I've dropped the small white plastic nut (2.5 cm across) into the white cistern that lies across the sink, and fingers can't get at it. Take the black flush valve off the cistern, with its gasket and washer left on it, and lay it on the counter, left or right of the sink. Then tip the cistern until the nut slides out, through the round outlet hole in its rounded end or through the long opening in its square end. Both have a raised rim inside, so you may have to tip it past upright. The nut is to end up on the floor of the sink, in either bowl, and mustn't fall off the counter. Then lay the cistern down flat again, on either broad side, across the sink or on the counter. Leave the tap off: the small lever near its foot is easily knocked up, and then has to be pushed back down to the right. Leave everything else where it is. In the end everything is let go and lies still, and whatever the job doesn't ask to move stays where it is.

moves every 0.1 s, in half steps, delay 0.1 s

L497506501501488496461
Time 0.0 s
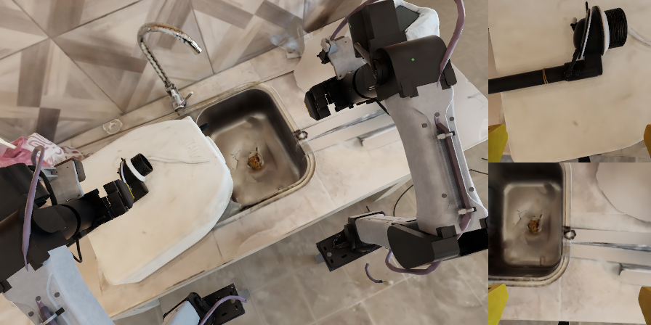C568 R530635340480588543591501541094 L408636282480589541590500543094

L493512502502476494461
L490516505501462490481
L488518504502454488500
L487520506502450488500
L485524506502446488500
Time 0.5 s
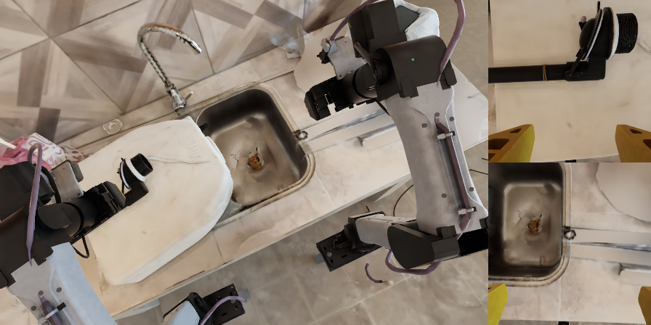C568 R530635340480588543591501541094 L407638283479590538582495557055

L485522508502444488500
L484522505502444488500
L482522505502442486500
L484524505502442488500
L483524507504444489500
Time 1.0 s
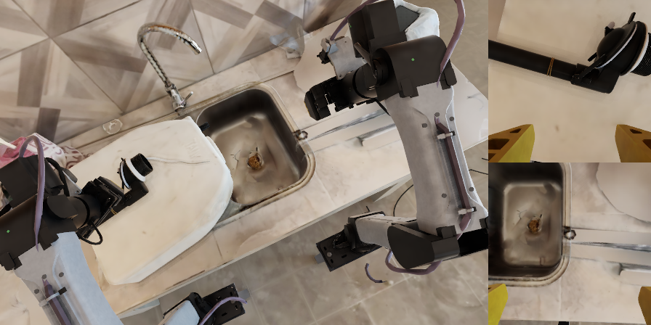C568 R530635340480588543591501541094 L405643284476592531558488580055

L483522507504444489500
L484522505502444488500
L484522505502444488500
L485522506504444489500
L485520506503444490500
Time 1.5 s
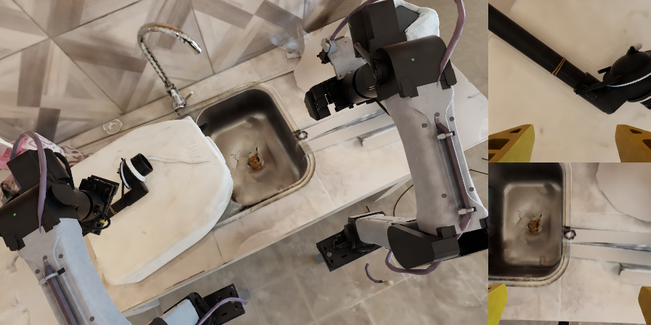C568 R530635340480588543591501541094 L402648286475594523528484595055

L485520506503442490500
L485522508501444490500
L485520506501444490500
L485518506501444490500
L484514505503444490500
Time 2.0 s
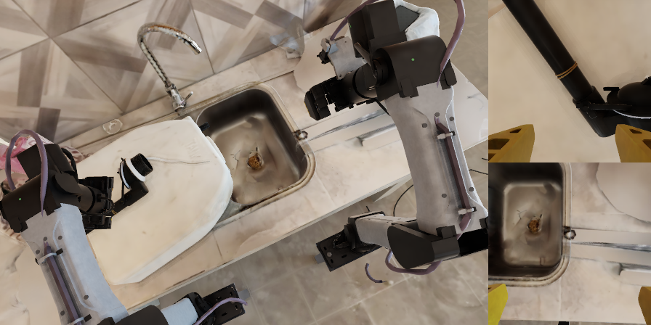C568 R530635340480588543591501541094 L400653287478596515493483598055

L483510507504444493500
L484498505505458497500
L484494505505462497500
L484494505504462499500
L484498505503462497500
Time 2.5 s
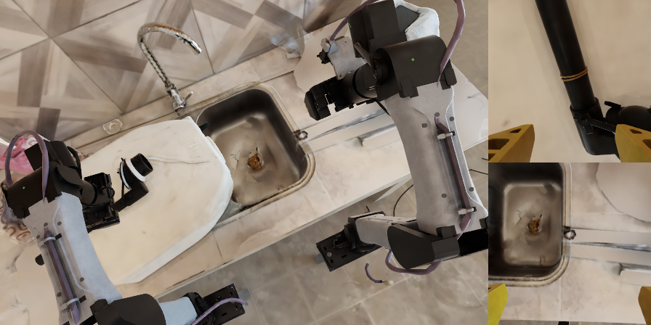C568 R530635340480588543591501541094 L399657288481598510466484593055

L482502505503460497500
L479502506503460497500
L482496503503470499500
L487492502504480501500
L489486501503488503500
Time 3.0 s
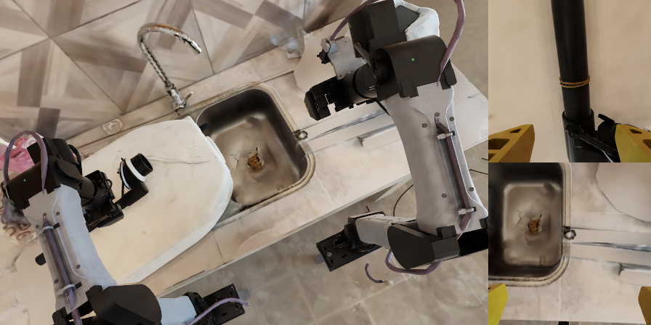C568 R530635340480588543591501541094 L398660290484598506448486585055

L489486501503492503500
L489486501503494503500
L489486501503496503500
L491490501
L494494500
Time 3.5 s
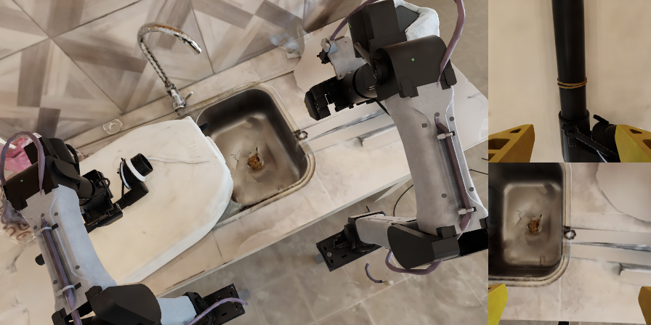C568 R530635340480588543591501541094 L397659290483598507446484582055

L496498499
hold
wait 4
L491520508501498503500
L483540513504498506500
L485558508
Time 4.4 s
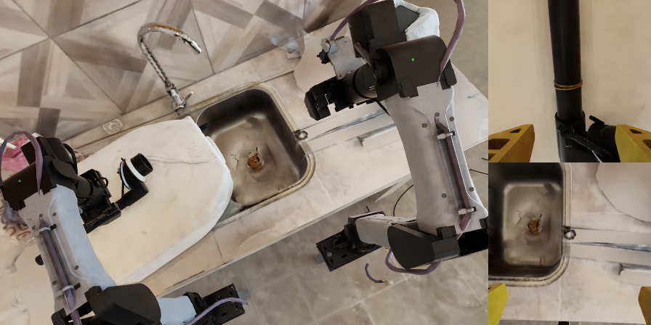C568 R530635340480588543591501541094 L395659291481598509445482582055

L496564492
L501554490497498497500
L502536492
L506530489
L506528489497498497500
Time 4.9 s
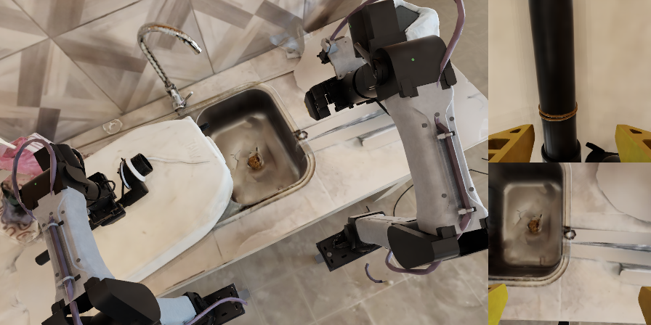C568 R530635340480588543591501541094 L393668292480598509444481581055

L509530486
L508526488
L508528488497498497500
L508524488
L508522490497498497500
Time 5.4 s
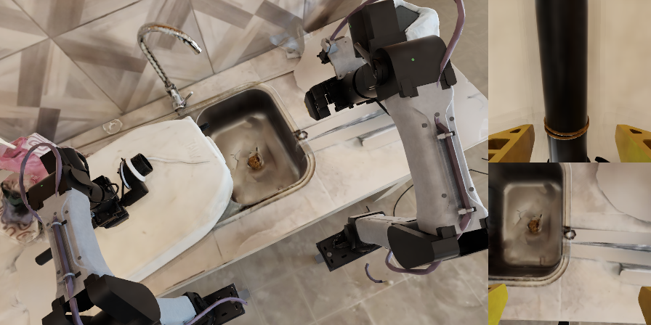C568 R530635340480588543591501541094 L393672291481598507444483581055

L508518490
L507514492
L507514492
L507514492
L504510495
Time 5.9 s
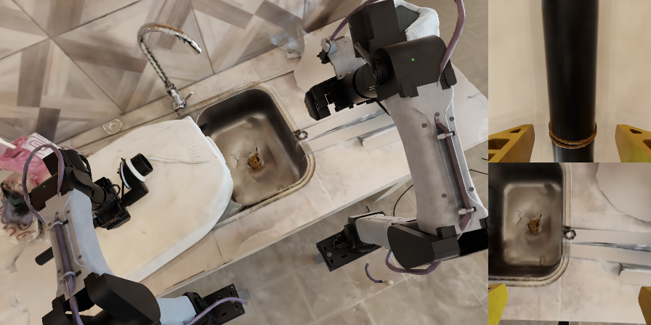C568 R530635340480588543591501541094 L394674290482598506443485581055

L503504499
L501500498
hold
hold
L500496500
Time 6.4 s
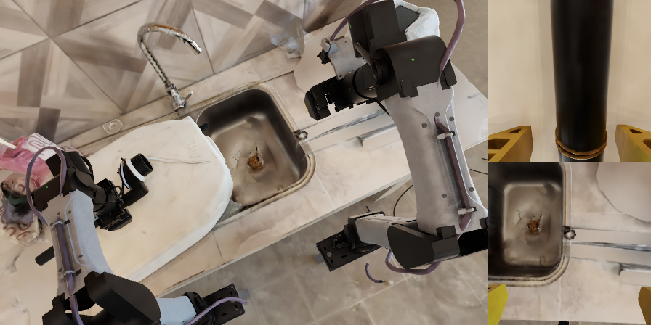C568 R530635340480588543591501541094 L394675290483598505442486581055

L500496500
L500496500
L502496501
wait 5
L499498502500502500460
L498498506500502500460
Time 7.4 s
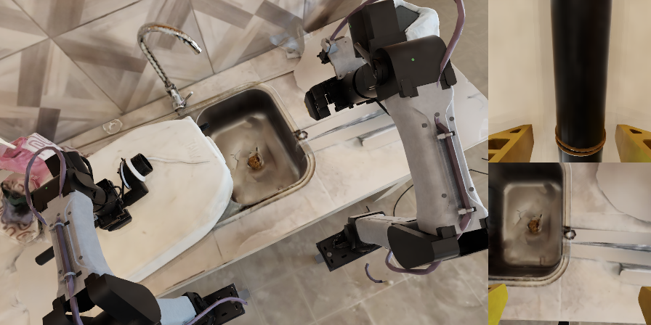C568 R530635340480588543591501541094 L394675290482598506443485580044

L498498506500502500466
L499498504500500500474
L494468498500500500474
L492440493500500500474
L464434482502498501490
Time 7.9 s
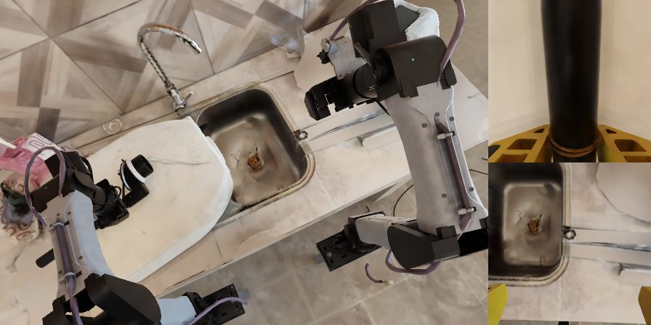C568 R530635340480588543591501541094 L395674288484599504442487580027

L433444478508496507490
L428462470505498504490
L432480465502500501490
L430488469502502501490
L426496467503502499490
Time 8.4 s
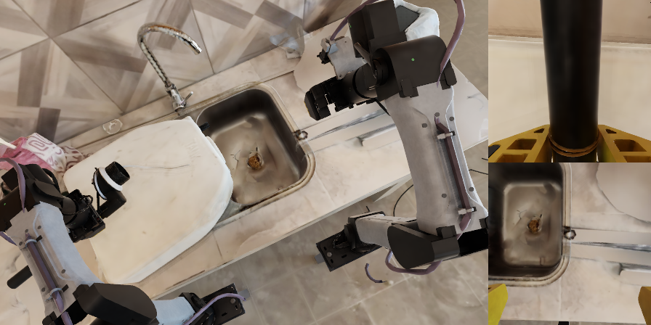C568 R530635340480588543591501541094 L383666279482598503436486576027

L423498466
L420496468504504501490
L421496470506504502490
L420496469505504504490
L420496469506502502490
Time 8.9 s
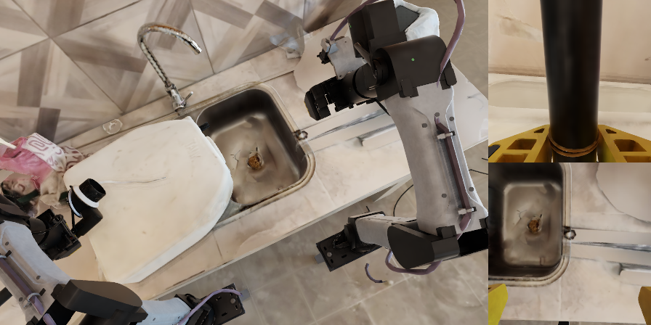C568 R530635340480588543591501541094 L369667268483599502432487573027

L418496469
L418496467504502501490
L419498465504502501490
L421498464
L421500464504502501490
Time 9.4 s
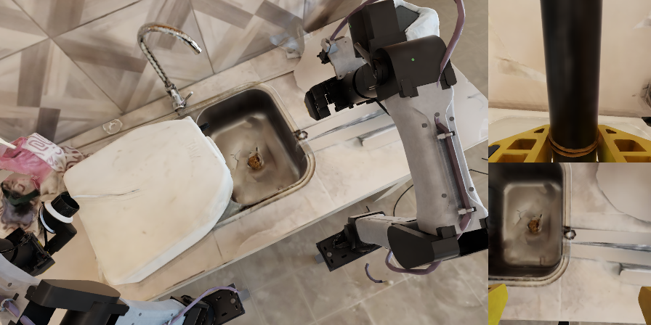C568 R530635340480588543591501541094 L354668258482598502429486569027

L422500462504502501490
L421502464504500501490
L427520466
L430536469504500501490
L437544473
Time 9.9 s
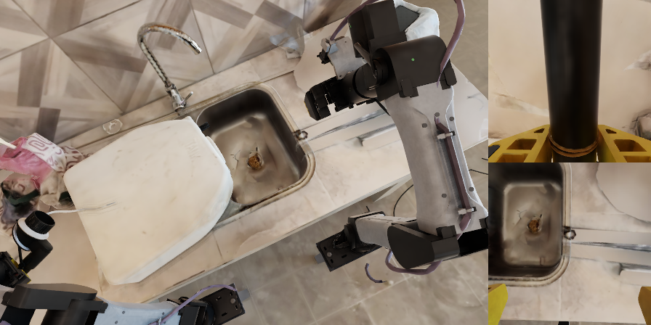C568 R530635340480588543591501541094 L340670248482598501426486566027

L450556486
L463568496505502504490
L480572502
L499588502502502492490
L499590504504502495490
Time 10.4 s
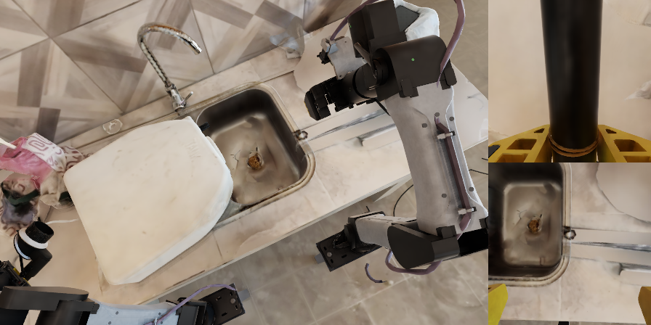C568 R530635340480588543591501541094 L331683244479598501426484565027

L501588503504502495490
L505584504502500492490
L503576503502500492490
L501568504502500494490
L503562505502500494490
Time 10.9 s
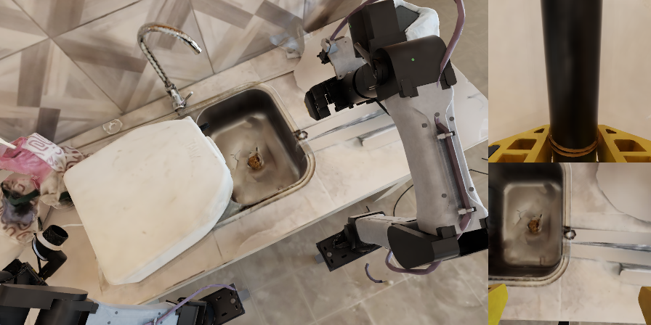C568 R530635340480588543591501541094 L331697244479598501426484565027

L503548505504500495490
L501542504
L499538504
L499538504
L501540504502500494490
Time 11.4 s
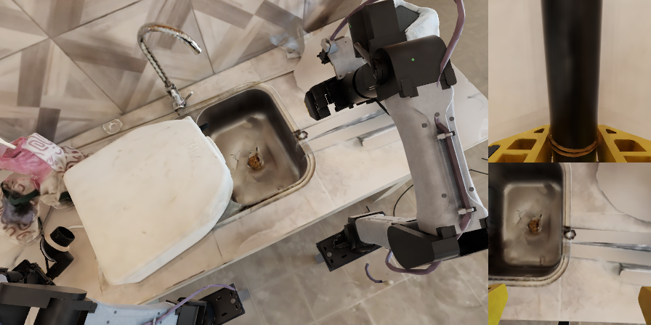C568 R530635340480588543591501541094 L332703244479598501426484565027

L501538504502500494490
L501538504
L501534504
L501528504
L501524504
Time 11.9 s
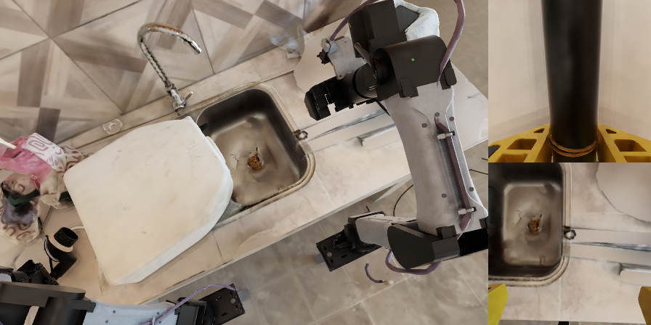C568 R530635340480588543591501541094 L332706244480598501426484565027

L501520504
L501520504
L501518504
L499510504
L499502504
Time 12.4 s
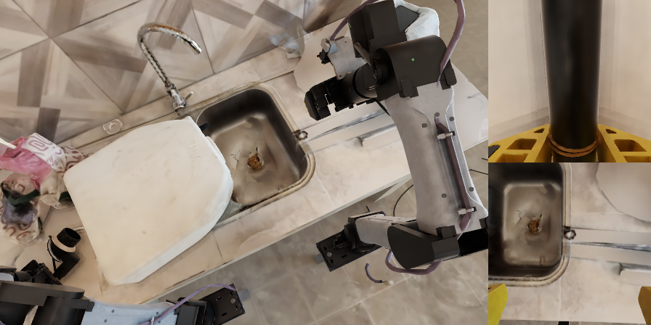C568 R530635340480588543591501541094 L332709244482598501425486565027

L499500504
hold
L499500502502500501520
L499500502502500501520
L499500502502500501516
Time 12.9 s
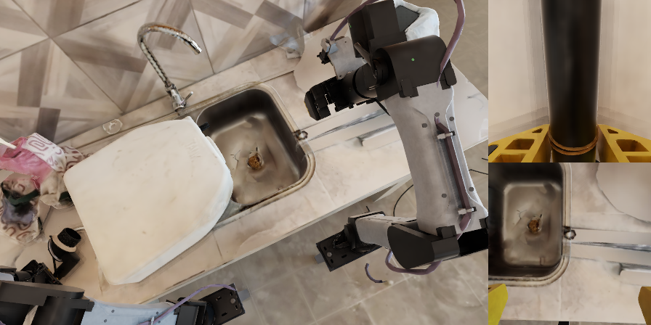C568 R530635340480588543591501541094 L332709245481598502425485565037

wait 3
L501500496
L501500496
L503472497
L503444497
L506404502496512505500
L495364509496524518500
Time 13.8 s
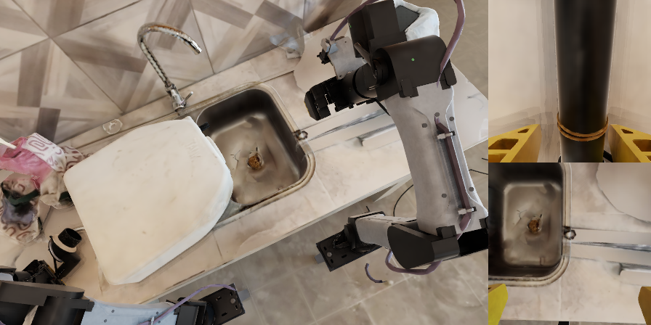C568 R530635340480588543591501541094 L335708245487599502425489565045

L492344516493540527500
L496340520492550531500
L504352520490556530500
L511364525489558528500
L518374529487560525500
